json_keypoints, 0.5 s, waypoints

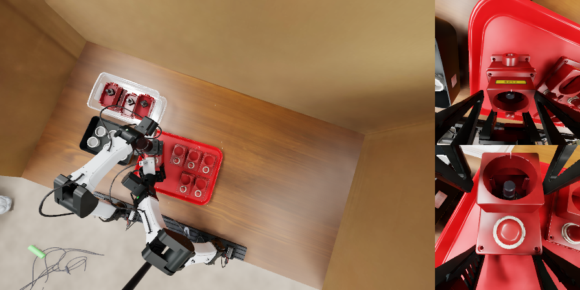R 257 161 23, 58 21 -79, 35 -93 1, 67. L 322 189 66, -14 -4 -99, 35 -94 -1, 82. Camera 365 -132 944, 10 4 -99, 34 -94 0
{"right": {"points": [188.1, 136.0, 117.6, 241.9, 202.0, 22.7, 272.7, 120.9, 23.4]}, "left": {"points": [339.3, 193.9, 184.6, 340.1, 141.1, 65.6, 304.7, 236.2, 66.4]}}

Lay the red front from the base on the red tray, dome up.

{"right": {"points": [188.1, 135.9, 117.7, 249.2, 182.8, 22.9, 265.4, 140.1, 23.2]}, "left": {"points": [339.2, 193.7, 184.4, 334.0, 156.6, 65.7, 310.4, 218.9, 65.9]}}
